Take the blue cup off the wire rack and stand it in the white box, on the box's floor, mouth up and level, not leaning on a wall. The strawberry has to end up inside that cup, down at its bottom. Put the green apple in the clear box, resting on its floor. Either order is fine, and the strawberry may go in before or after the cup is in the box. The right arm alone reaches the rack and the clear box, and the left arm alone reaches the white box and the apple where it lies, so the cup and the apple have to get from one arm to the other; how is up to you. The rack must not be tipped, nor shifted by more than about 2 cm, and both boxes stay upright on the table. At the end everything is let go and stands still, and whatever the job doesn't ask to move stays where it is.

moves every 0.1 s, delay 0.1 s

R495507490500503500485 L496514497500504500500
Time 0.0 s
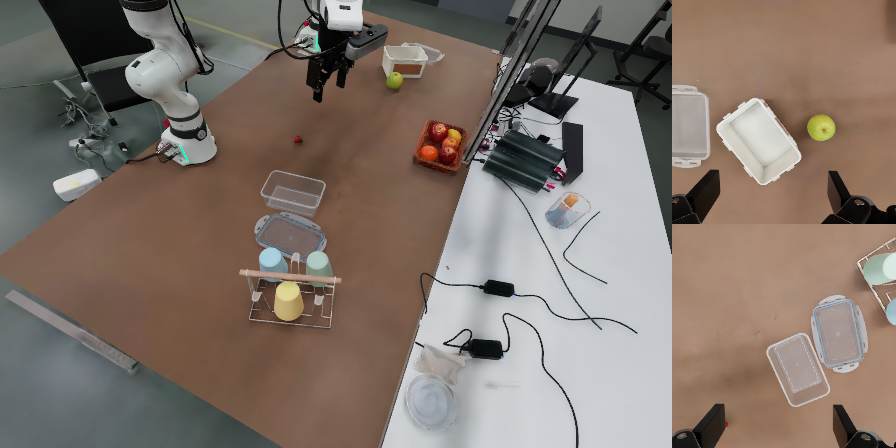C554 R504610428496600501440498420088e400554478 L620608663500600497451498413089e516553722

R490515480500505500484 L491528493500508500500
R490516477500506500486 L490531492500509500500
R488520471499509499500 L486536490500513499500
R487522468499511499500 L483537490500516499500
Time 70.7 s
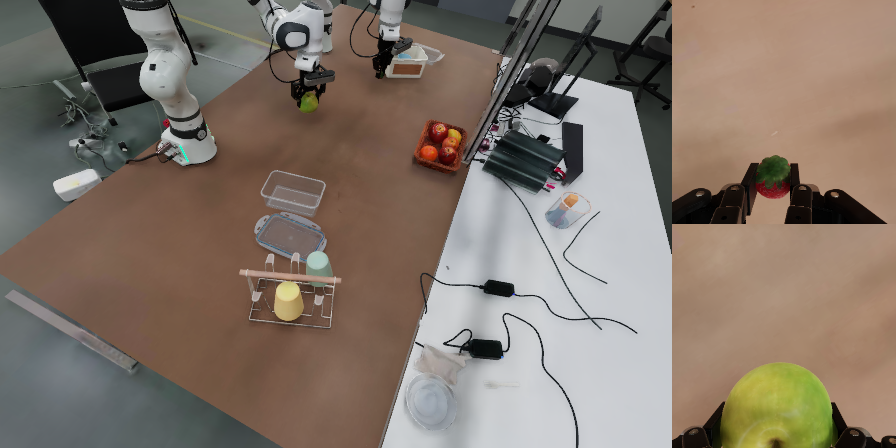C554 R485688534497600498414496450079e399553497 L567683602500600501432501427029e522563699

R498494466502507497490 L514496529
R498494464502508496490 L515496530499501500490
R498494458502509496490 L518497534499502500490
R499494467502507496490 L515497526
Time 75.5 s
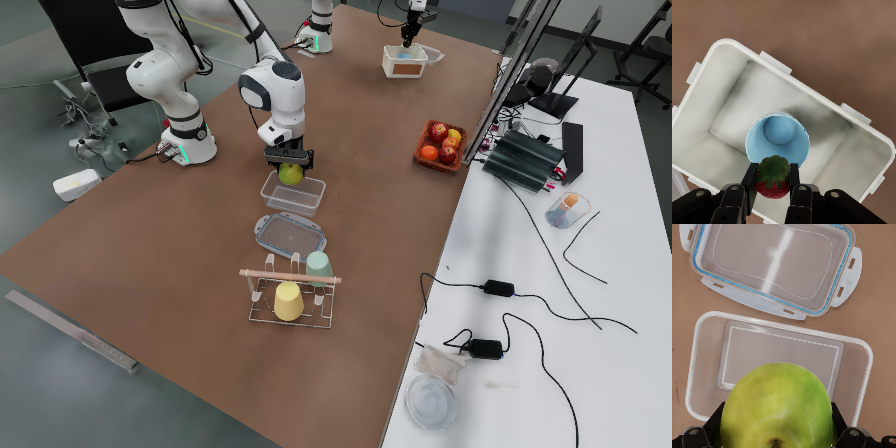C554 R478688434499600501400499503079e393552480 L610683687499600500423500437029e516553725

R503501500 L503498497
R502499502 L501499497
R501498503 L499500498
R500498502 L498501498
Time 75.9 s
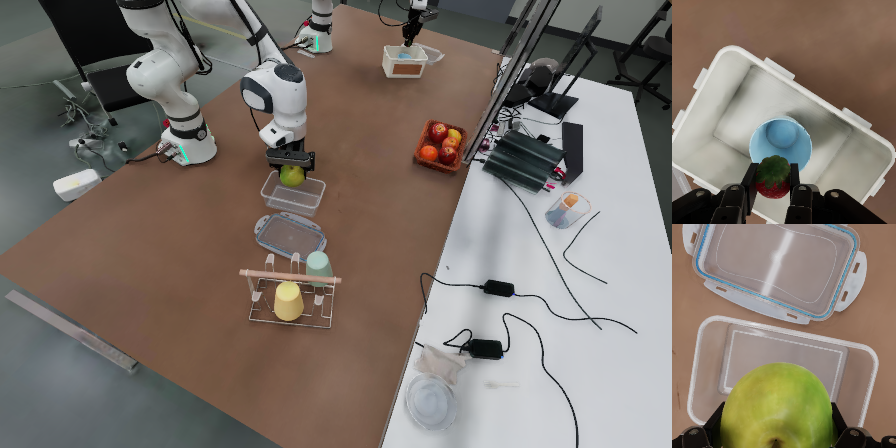C554 R479688434499600500400499503079e395552480 L611682686500600500423500437029e516553725

R499498501 L499501499
R499498501
R498498501
R499498501
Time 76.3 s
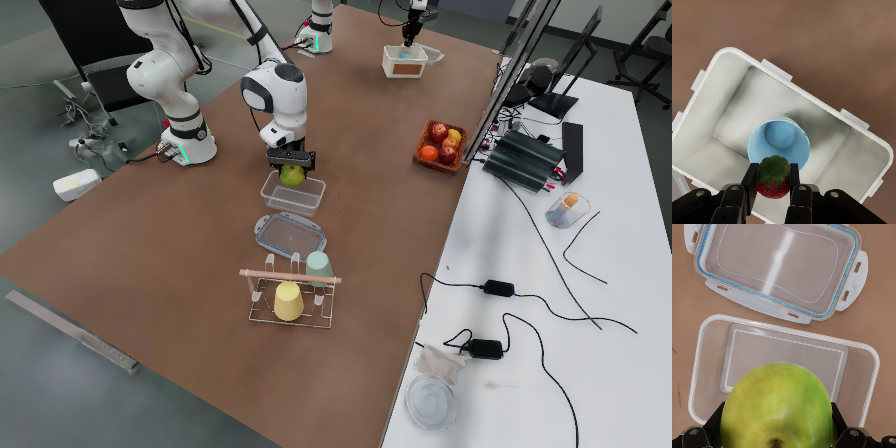C554 R479688434499600500400499503079e395552480 L611683686500600500422500437029e515553725

R499498501
R499498501
R499498501
R499498501
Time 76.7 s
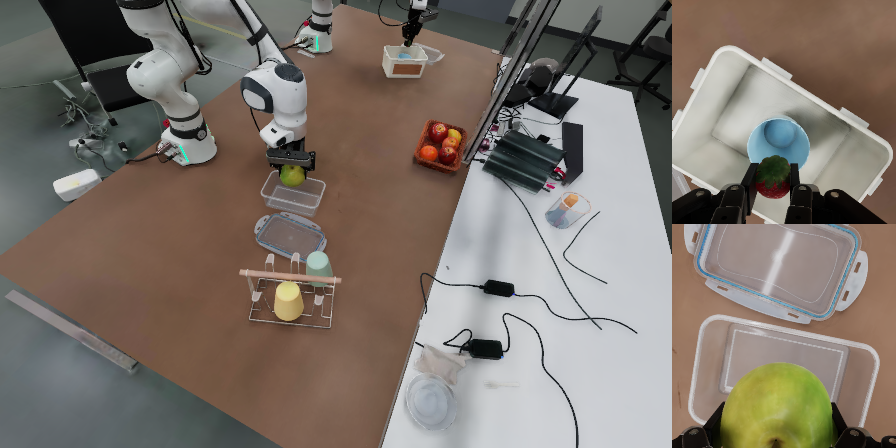C554 R479688434500600500400500503079e395552480 L610682686500600500422500437029e516553725

R499498501
R499498501
R499498501
R498499501
R498500502
R498500502
R498501502
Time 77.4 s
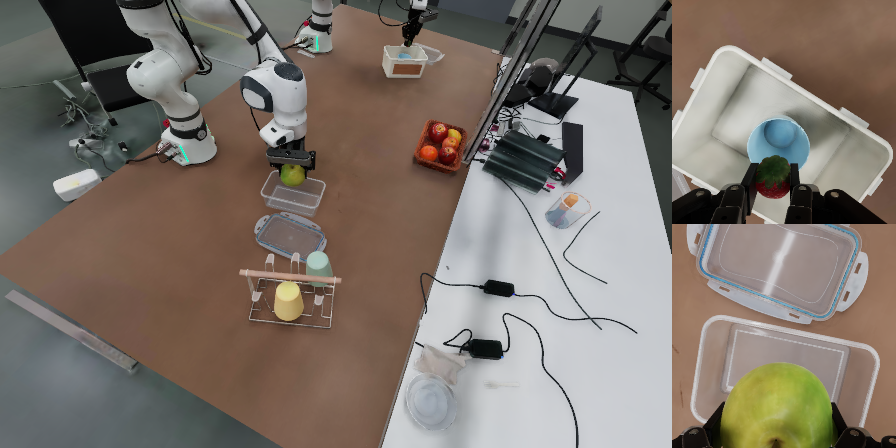C554 R479688434500600500400500503079e394552480 L610683686499600500422500437029e516553725

R498500501
hold
hold
hold
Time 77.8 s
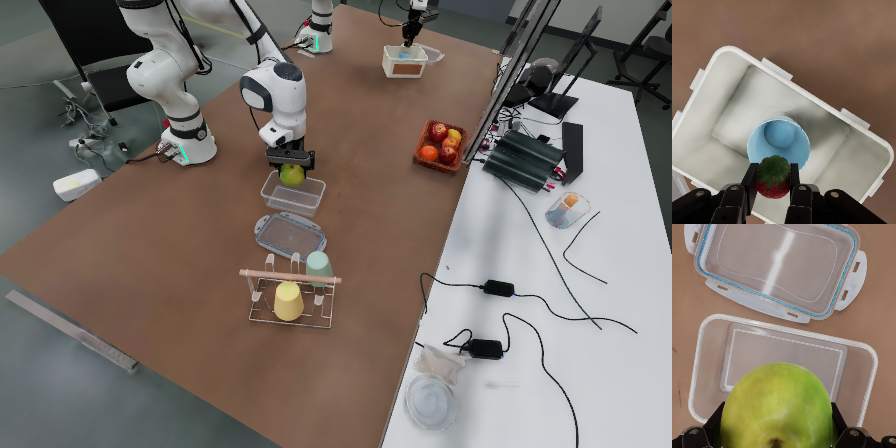C554 R479688434500600500400500503079e395552480 L611683686499600500422500437029e517553724

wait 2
R501512499 L499511501
R501523499 L498523501
R502537499 L498536501
R503546498 L498543501
R504549497 L498544501
R506541496 L498533502
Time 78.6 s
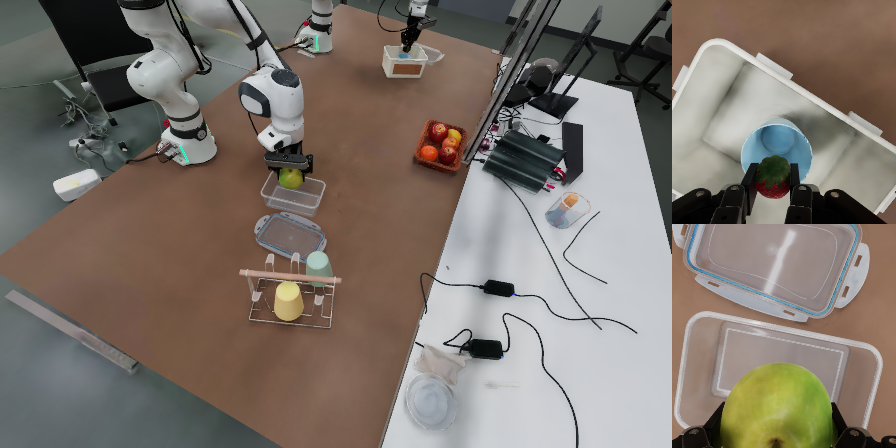C554 R477696435500600499400500503079e398553478 L610693686498600500422499437029e522555723

R507535496 L498525502
R508530496 L498519502
R508526497 L498516502499500497490
R508524497 L498514503500500497490
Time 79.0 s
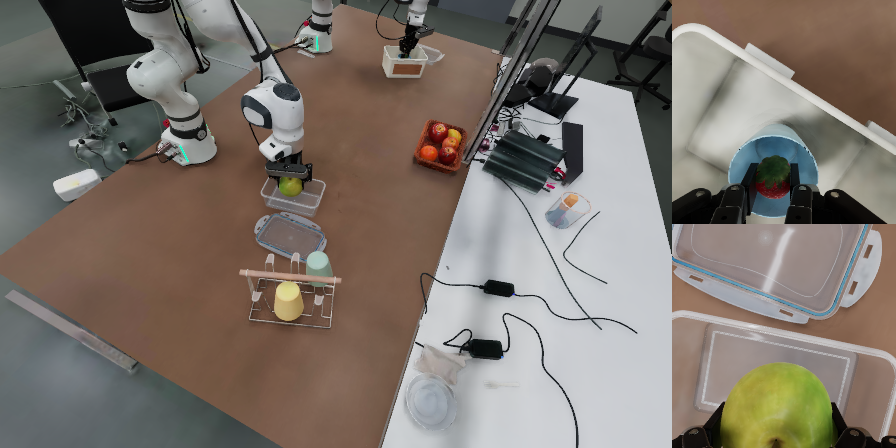C554 R477703434499600499400499503079e404555476 L610700686498600500422498437029e527557721

R508522497 L498512503
R508521498 L497511503
R508520498 L498510503
R509521498 L498511503
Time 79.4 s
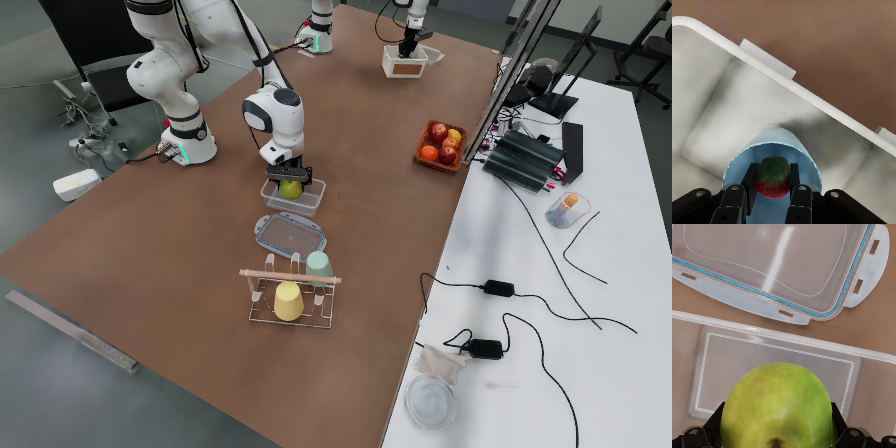C554 R477706434499600499400499503079e406556475 L610703685498600500423498437029e529559720

R509521498 L498511503
R509519498 L498509503
R509516498 L498506504
R509513498 L498503504
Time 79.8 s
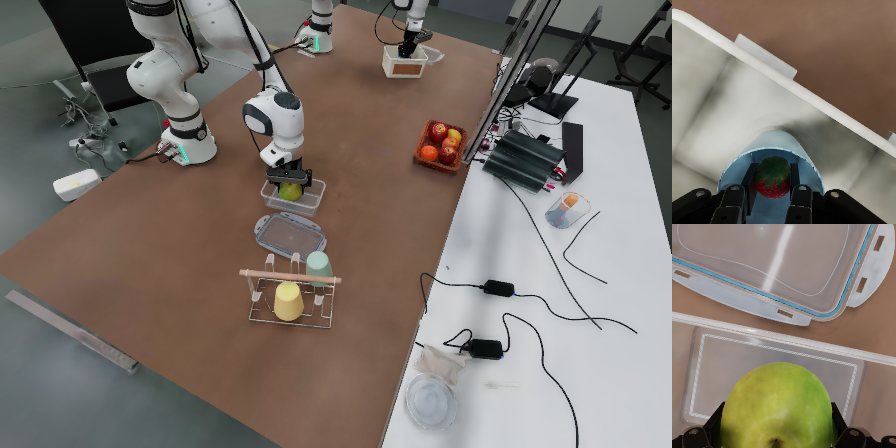C554 R477709434499600498400499503079e408557474 L610706685498600500423498437029e531559719

R509512498 L498501503
R509511498 L498501503
R508511499 L498501503
R506509499 L497500504
